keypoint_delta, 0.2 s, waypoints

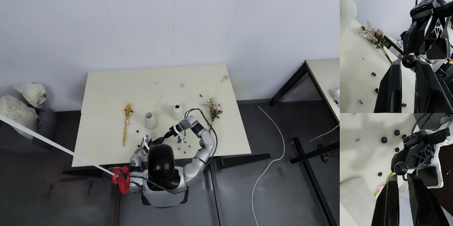R -31 1026 369, -73 64 -25, -37 -68 -63, 8. L -49 1041 357, 84 -22 49, 26 -63 -73, 14. Camera 1160, 0 89 46, 100 0 0

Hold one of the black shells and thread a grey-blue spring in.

R503499502496495497500501503 L500500500496509510504491489
